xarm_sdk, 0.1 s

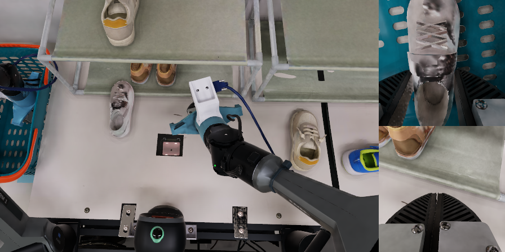R 330 -40 219, 63 20 -75, 31 -95 1, 0. L 374 472 39, 3 16 -99, 99 -17 0, 46. Camera 88 -18 846, 29 0 -96, 3 -100 0
right.set_servo_cartesian([329.7, -40.5, 219.2, 179.5, -41.5, 18.6])
right.set_gripper_position(0)
left.set_servo_cartesian([374.2, 472.2, 38.9, 179.8, -9.6, 80.4])
left.set_gripper_position(406)

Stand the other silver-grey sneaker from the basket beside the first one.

right.set_servo_cartesian([329.6, -40.6, 219.2, 179.5, -41.4, 18.6])
left.set_servo_cartesian([372.3, 472.0, 46.9, 180.3, -9.5, 80.0])
left.set_gripper_position(17)
